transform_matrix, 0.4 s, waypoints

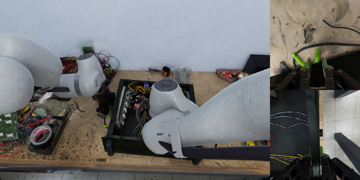R 348 -57 103, -4 -1 -100, -100 7 4, 18. L 551 176 41, -9 -20 -98, 92 -40 0, 32. Camera -25 8 833, 68 5 -73, 5 -100 -2
right matrix: -0.074 -0.996 -0.042 0.348 -0.997 0.074 -0.013 -0.057 0.017 0.041 -0.999 0.103; gripper: 0.018
left matrix: 0.388 0.918 -0.086 0.551 0.895 -0.398 -0.204 0.176 -0.221 0.002 -0.975 0.041; gripper: 0.032

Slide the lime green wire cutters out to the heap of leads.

right matrix: -0.075 -0.996 -0.053 0.358 -0.997 0.075 -0.004 -0.054 0.008 0.053 -0.999 0.132; gripper: 0.000
left matrix: 0.427 0.900 -0.091 0.555 0.881 -0.436 -0.182 0.183 -0.203 -0.003 -0.979 0.026; gripper: 0.031
